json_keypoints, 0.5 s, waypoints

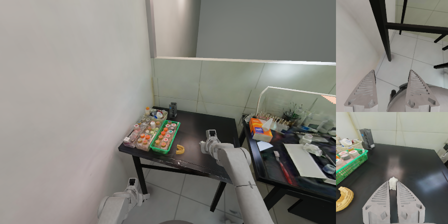R 629 -191 24, 76 0 -66, 1 -100 0, 24. L 410 234 -199, 47 1 -88, 1 -100 -1, 119. Base. Camera 46 27 660, 84 2 -54, 1 -100 -2
{"right": {"points": [538.8, -191.3, 102.3, 629.3, -168.8, 23.6, 629.6, -213.0, 23.7]}, "left": {"points": [354.4, 231.9, -93.3, 411.4, 164.1, -200.0, 409.5, 303.2, -198.8]}, "base": [0.0, 0.0, 0.000]}

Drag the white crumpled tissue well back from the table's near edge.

{"right": {"points": [624.3, -240.1, 102.9, 714.4, -219.3, 23.3, 714.4, -263.3, 24.0]}, "left": {"points": [354.2, 231.9, -93.8, 411.1, 164.1, -200.6, 409.2, 303.2, -199.3]}, "base": [-0.6, 0.0, -0.001]}
